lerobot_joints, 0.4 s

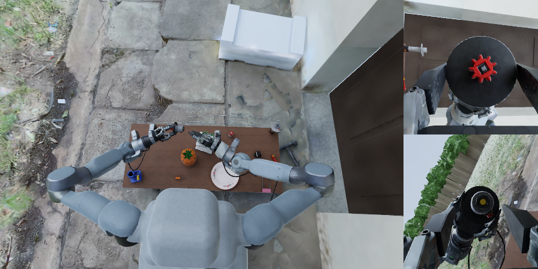R joints 5 34 -85 112 124 23 -26, 433 31 449, 50 86 -1, 43 -26 -87, 54. L joints 8 -25 71 -89 -143 27 54, 462 114 430, 42 -90 14, 6 19 98, 69. Camera 70 -38 1529, 31 1 -95, 3 -100 0
{"right_j1.pos": 4.9, "right_j2.pos": 33.7, "right_j3.pos": -84.7, "right_j4.pos": 111.8, "right_j5.pos": 124.2, "right_j6.pos": 23.2, "right_j7.pos": -26.3, "right_grip.pos": 54, "left_j1.pos": 8.5, "left_j2.pos": -25.1, "left_j3.pos": 71.2, "left_j4.pos": -89.2, "left_j5.pos": -143.2, "left_j6.pos": 27.1, "left_j7.pos": 54.2, "left_grip.pos": 68}

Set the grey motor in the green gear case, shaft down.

{"right_j1.pos": 4.9, "right_j2.pos": 33.7, "right_j3.pos": -84.7, "right_j4.pos": 111.8, "right_j5.pos": 124.2, "right_j6.pos": 23.2, "right_j7.pos": -26.3, "right_grip.pos": 54, "left_j1.pos": 8.5, "left_j2.pos": -26.1, "left_j3.pos": 72.2, "left_j4.pos": -90.4, "left_j5.pos": -146.2, "left_j6.pos": 25.8, "left_j7.pos": 55.6, "left_grip.pos": 56}
